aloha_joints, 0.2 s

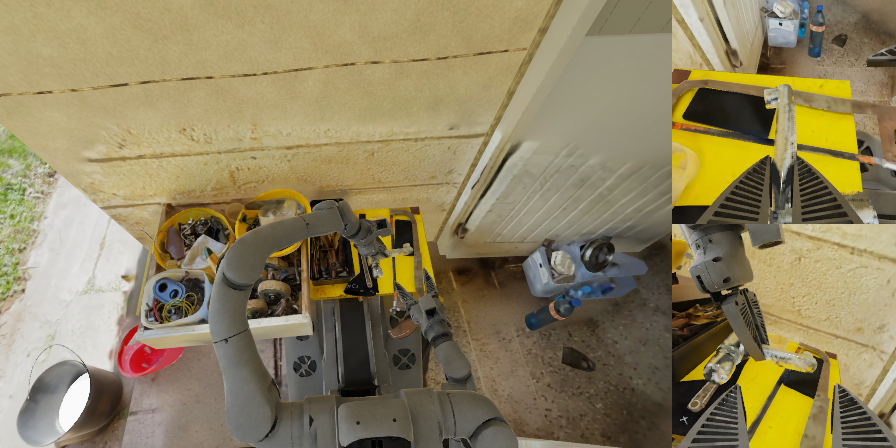R joints -141 1 1 -170 -22 -40 25, 401 -198 115, 92 15 -37, 24 -95 21, 96. L joints -29 17 123 -88 -88 32 -30, 512 -128 88, 3 -49 -87, -100 -7 1, 22. Camera 5 53 1199, 50 -1 -87, -6 -100 -2
[-0.513, 0.294, 2.140, -1.528, -1.534, 0.563, -0.528, 0.18, -2.464, 0.019, 0.017, -2.967, -0.384, -0.703, 0.432, 0.80]

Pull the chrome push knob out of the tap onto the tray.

[-0.524, 0.307, 2.134, -1.527, -1.554, 0.578, -0.508, 0.00, -2.413, 0.005, -0.001, -2.960, -0.386, -0.737, 0.451, 0.81]
